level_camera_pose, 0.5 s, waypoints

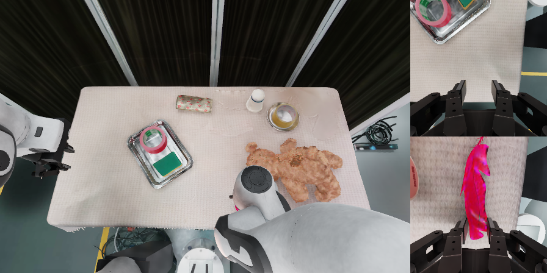R 126 819 53, 4 99 -12, 6 -12 -99, 27. L -380 573 164, -1 100 0, -2 0 -100, 38. Camera 846, -1 93 36, 100 1 0
R531705263504599488506488401027 L405643291499600500498500400038

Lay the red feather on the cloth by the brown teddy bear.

R531705263505599487507486401069
